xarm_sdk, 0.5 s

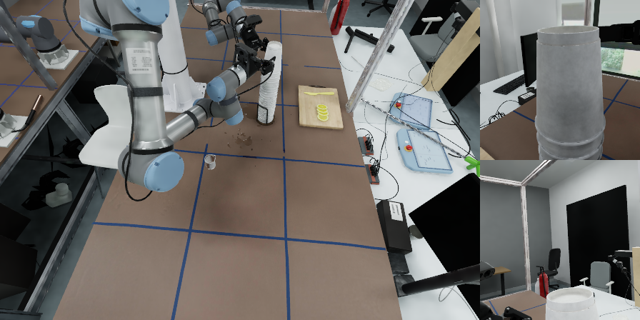R 458 -180 431, 58 81 0, 81 -58 -8, 87. L 454 -74 327, 52 -76 -38, -83 -56 -1, 88. Camera 409 -1123 1010, -3 57 -82, 100 7 2
right.set_servo_cartesian([457.7, -180.5, 431.1, -89.3, -85.3, -36.2])
right.set_gripper_position(846)
left.set_servo_cartesian([453.9, -74.4, 327.2, -178.8, -67.6, -56.9])
left.set_gripper_position(850)

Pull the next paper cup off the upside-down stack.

right.set_servo_cartesian([477.0, -153.6, 428.6, -95.8, -85.2, -29.8])
right.set_gripper_position(850)
left.set_servo_cartesian([464.3, -92.7, 317.1, -179.5, -68.0, -56.4])
left.set_gripper_position(788)
